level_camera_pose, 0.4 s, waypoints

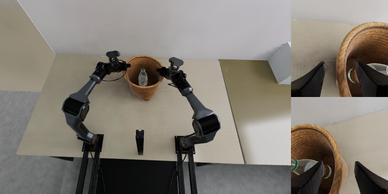R 145 778 589, -14 70 70, 94 32 -13, 50. L -133 803 651, 31 70 65, 94 -32 -10, 51. Camera 1050, 2 89 47, 100 -2 0
R536695397486570570594532487050 L467701413531570565594468490051

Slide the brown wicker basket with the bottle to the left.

R532707403486570570594531487029 L470708415530570564594469490029
